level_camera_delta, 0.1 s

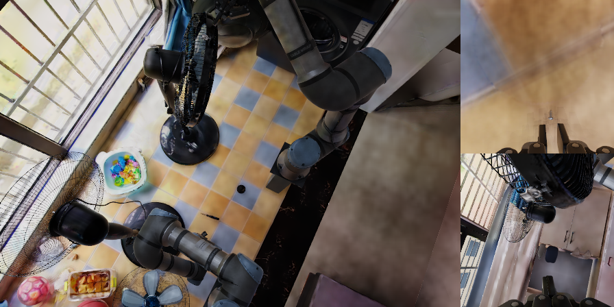R -40 728 587, -59 33 -73, 80 27 -53, 0. L -193 1903 -26, -1 100 0, -82 0 -58, 14. Camera 1929, 0 97 26, 100 0 0

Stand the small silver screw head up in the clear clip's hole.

R500500500500500500499 L500504499500502500501
